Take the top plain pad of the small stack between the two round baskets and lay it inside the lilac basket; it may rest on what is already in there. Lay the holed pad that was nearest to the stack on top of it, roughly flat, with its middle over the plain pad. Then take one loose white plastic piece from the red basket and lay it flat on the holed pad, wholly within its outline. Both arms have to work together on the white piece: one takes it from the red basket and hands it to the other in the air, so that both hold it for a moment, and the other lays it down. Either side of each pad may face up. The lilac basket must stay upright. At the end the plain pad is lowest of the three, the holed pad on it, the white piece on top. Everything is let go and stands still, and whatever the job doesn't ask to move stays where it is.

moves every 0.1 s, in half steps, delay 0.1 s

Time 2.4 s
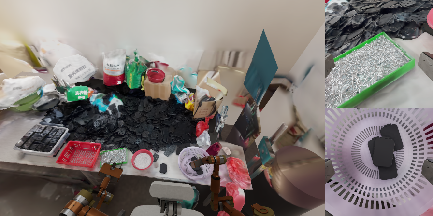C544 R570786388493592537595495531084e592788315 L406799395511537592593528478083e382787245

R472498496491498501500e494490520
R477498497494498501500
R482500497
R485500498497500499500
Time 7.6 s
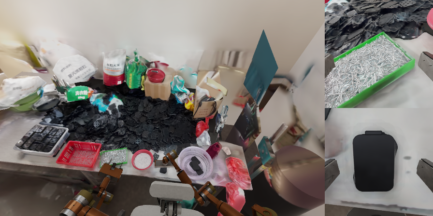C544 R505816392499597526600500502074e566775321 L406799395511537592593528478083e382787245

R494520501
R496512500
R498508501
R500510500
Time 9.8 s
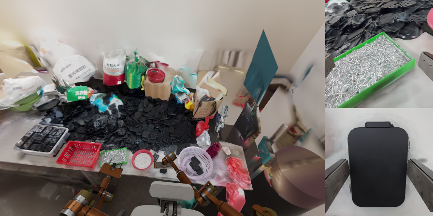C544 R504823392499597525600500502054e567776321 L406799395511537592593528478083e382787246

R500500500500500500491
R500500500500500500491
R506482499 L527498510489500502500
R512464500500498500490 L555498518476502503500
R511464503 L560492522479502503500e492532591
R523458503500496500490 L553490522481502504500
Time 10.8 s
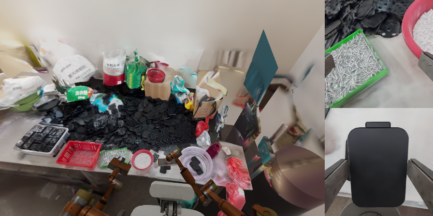C544 R512807393499597526600500505054e571776325 L425798401511560580592525469083e388796277

R540456504500496500490 L549498515480500502500e530512596
R548448506500494500490 L563490523478502502500e536508618
R528468504 L535492516488502503500
R534478503 L535492516489502502500
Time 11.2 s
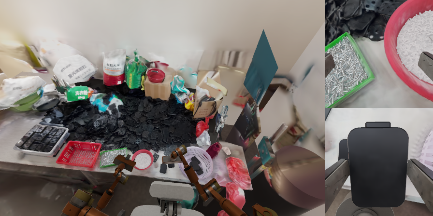C544 R519800394498597525600500509054e574775328 L433798403509569572591523466083e394798293

R556474504500496500490 L549502515480500502500
R564472506 L557496522479502503500
R538484505 L537494515488502503500e523490565
R541494506500496500490 L537496515487500501500e519486563
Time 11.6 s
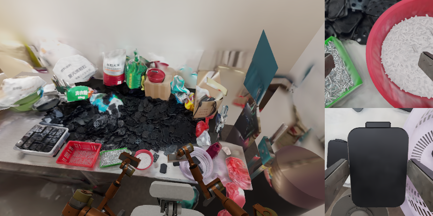C544 R530794394498597525599500511054e580776330 L442798406508578562590520462083e404797308

R560494506 L547502516480500502500
R574494507500498500490e533516492 L557496522479502503500
R543498502e511512487 L536498513487502501500
R540506501500498500490 L539498514488502500494e518480552
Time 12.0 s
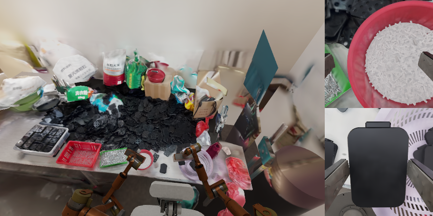C544 R541793395497597525599500514054e587778330 L451798409507586551590517459083e411793322

R559508504 L549506515480500502494e527470568
R571510506500496500490 L555502521477502504500
R542506503 L533498513488502503500
R542514503e511512484 L536500513488500503495
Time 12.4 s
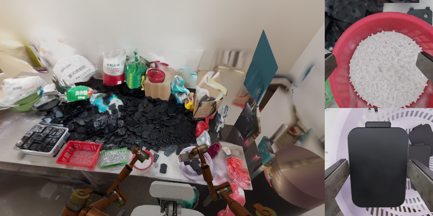C544 R552795396496597525599500516054e594781328 L460799412506592539589513456079e418787334

R554524505e518518475 L549508515480500502495e530464557
R565532503 L562504521478502502500e533454566
R539518502 L532500514488502503500
R534526503 L533500513488500503495
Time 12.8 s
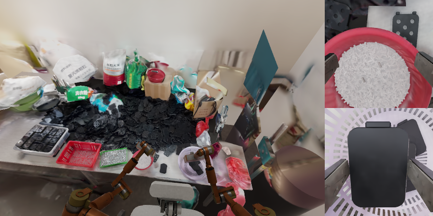C544 R564800397496597525599500516054e600785323 L470801416503596526588509454075e425779344

R543538505 L546508514480500502495
R546542503e520518471 L550504517482502501500e528454551
R533530501e509512476 L538502512487502501500e511462542
R513514499 L529502513488500503495
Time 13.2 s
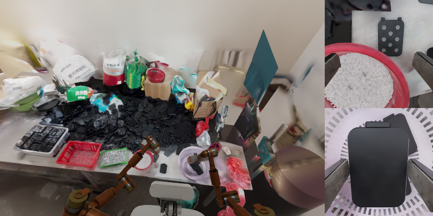C544 R571806398496597526599500517054e604787320 L478802418503599515588505453071e431773351

R502504499 L528502511488500503495
L527500510491502501500
L523502507493500500500
L518502506494500501500e498476524
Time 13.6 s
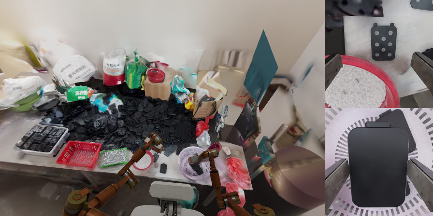C544 R571807398496597525599500516054e604788319 L483803420501600507588503453068e435767356

L515500505494500501500e493476527
L509500507
Re486500497 L508500505496500500500
Re486500497 L509500504
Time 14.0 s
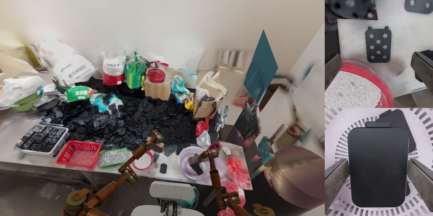C544 R571807398496597525599500516054e604788319 L486804421500600503588501453068e435763360

L511500503497500499500
L509502504496500500500e496484516
L505500504e492486514
L499498503
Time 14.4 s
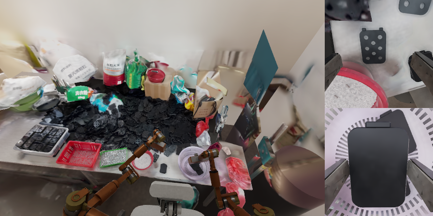C544 R571807398496597525599500517054e603788318 L489804421500600500588500452067e436760362

hold
hold
R510528501
R518556503
R516552500
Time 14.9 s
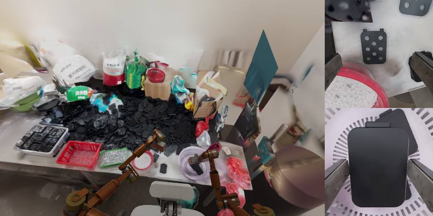C544 R572810398495596526599500517054e603789316 L489804421500600500588500452067e436759363

R509534499
R503520501 Le486496508
R502514499 Le486494511
R499508498500500500521 L490528503497500502500
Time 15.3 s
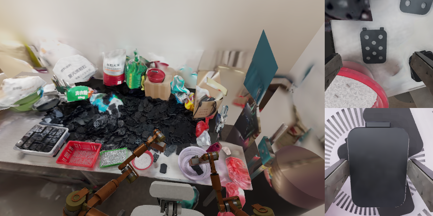C544 R574817398496597526599500516054e605791313 L488804421500600499588500452067e435759363

R500502500500500500521 L488558503491498505500
R500500500500500500508 L491548501491498505500
R497472499 L497542499
R496446500e478488525 L499548498
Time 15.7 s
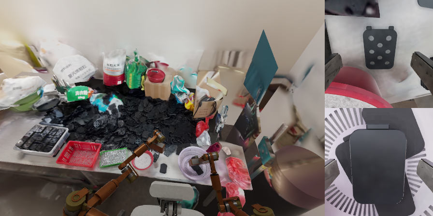C544 R574817398496597525599500516074e605791313 L486813422497600495589500454067e435759363

R497460502e479490520 L500528500
R493468500 L499520498e484500505
R492466498497500499500 L500518500e484498508
R493466500 L498518501
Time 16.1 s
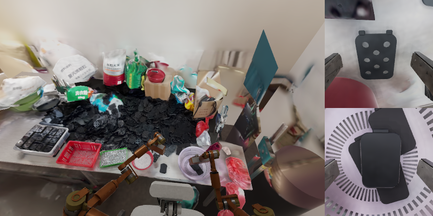C544 R573809398496597524599500517074e602789316 L487819421497600495588500452067e434760363

R495472499 L498514501
R496478500 L500510500
R496482500 L500508500
R497486499 L500508500
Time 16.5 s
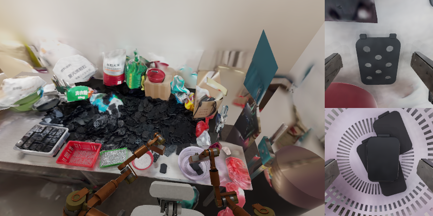C544 R572803398496597524599500517074e600787320 L486821422497600496588500453067e434760363

R497488499 L500508500
R497490499e483496503 L499506498e484496508
R497490499e480496502 L499506498e483496510
R497490499 L498506501
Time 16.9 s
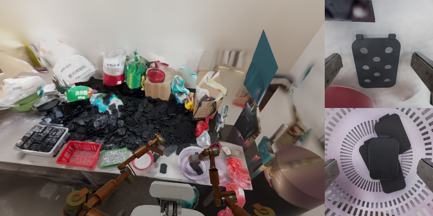C544 R571801398496597524599500516074e599786321 L487823422497600495588500453067e433760363

R498490501 L500504500
R498496501
hold
hold
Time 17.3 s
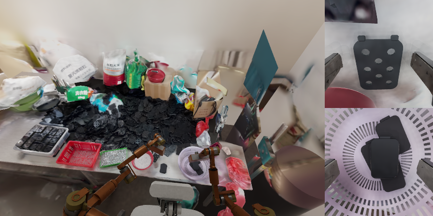C544 R571800398496597524599500516074e598785322 L487823422497600495588500453067e432760363

hold
hold
hold
hold
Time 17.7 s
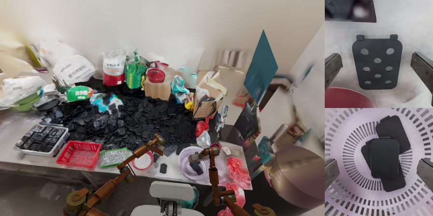C544 R571800398496597524599500516074e598785321 L487823422497600495588500453067e432760364

L500504500
L500510500
L500508500
L500508500
L500510500
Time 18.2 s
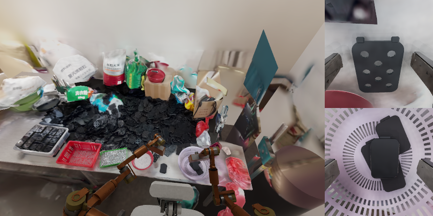C544 R571800398496597524599500516074e598785321 L487825422497600496588500453067e432760364

L500508500
L500506500
hold
L500504500e490498506
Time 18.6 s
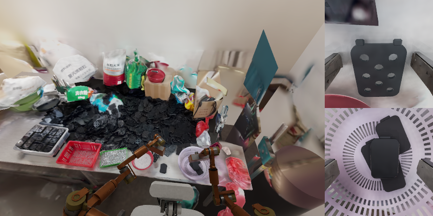C544 R571800398496597524599500516074e598785321 L487826422498600495589500454067e432760364

L500504500e488496507
L498504501
hold
L500504500
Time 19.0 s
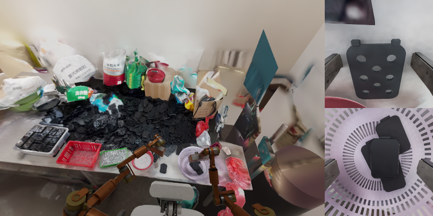C544 R571800398496597524599500516074e598785321 L487827422497600495588500453067e431759364

L500504500
L500500500
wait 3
L500500500500500500481
L500498500500500500481
